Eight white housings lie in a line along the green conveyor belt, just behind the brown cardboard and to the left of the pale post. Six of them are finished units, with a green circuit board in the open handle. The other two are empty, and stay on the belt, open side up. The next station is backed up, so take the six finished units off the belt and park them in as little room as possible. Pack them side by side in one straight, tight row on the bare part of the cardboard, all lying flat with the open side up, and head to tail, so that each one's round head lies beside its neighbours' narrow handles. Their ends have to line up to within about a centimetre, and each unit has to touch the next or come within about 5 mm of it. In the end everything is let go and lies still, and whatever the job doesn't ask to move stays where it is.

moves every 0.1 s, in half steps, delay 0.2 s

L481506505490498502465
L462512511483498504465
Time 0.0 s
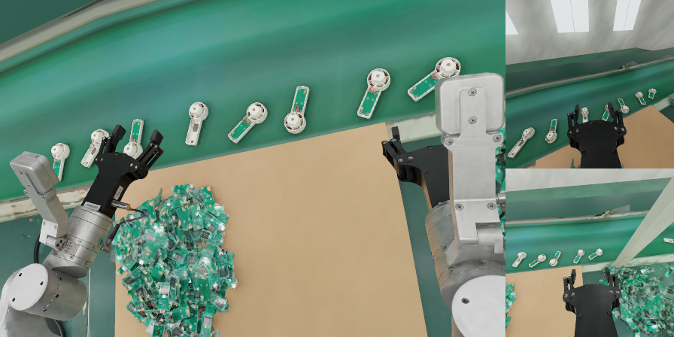C564 R508625297495557582600503504071e520620170 L402627311525525594597497475071e368619173

L447514517477496506475
L441524519473494507493
L439528521471494507500
L441534521470496505500
L443538520470496505500
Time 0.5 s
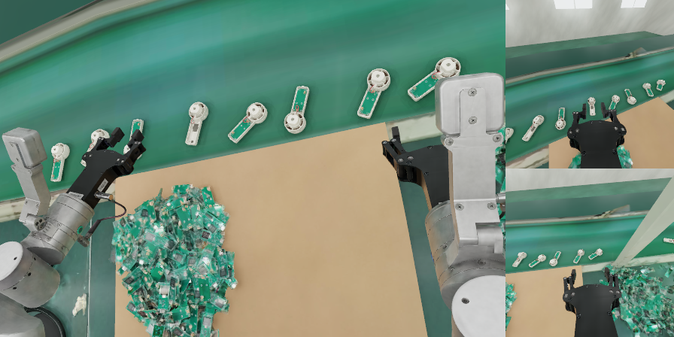C564 R508625297495557582600503504071e520620170 L390634314520547586598496479037e365620181

L443542520471494507500
L447544519471494507500
L451546518469494508500
L452548516468496506500
L455546517470496505500e462474565
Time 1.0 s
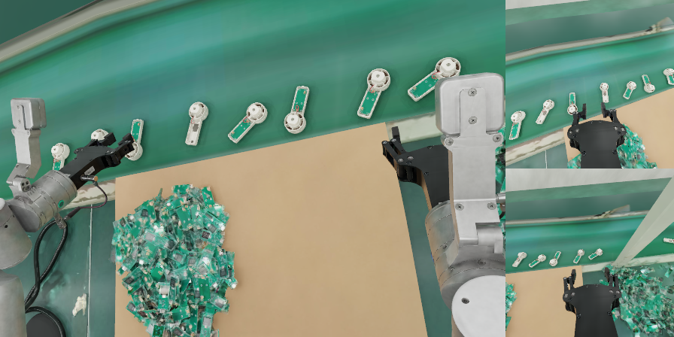C564 R508625297495557582600503504071e520620170 L377645317514568572599497484037e360619194

L452550516469494508500
L452548514471496509500
L461532510482498509500
L471526507485498506500
L479528505483498504500
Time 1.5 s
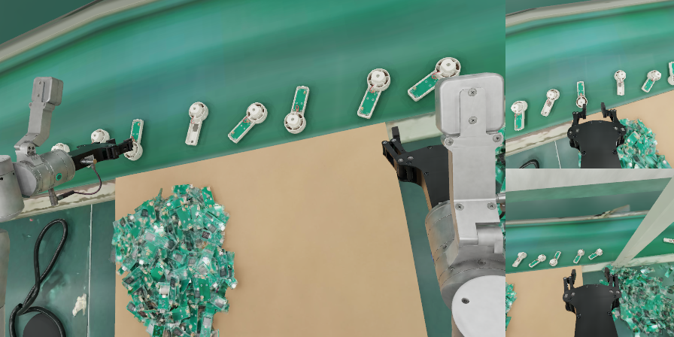C564 R508625297495557582600503504071e520620170 L367657320509585552599497488037e348611209

L471526507485496506500
L477520508489498505500
L488514503492500502500e485476522
L488510503492498502500
L484510504493498504500
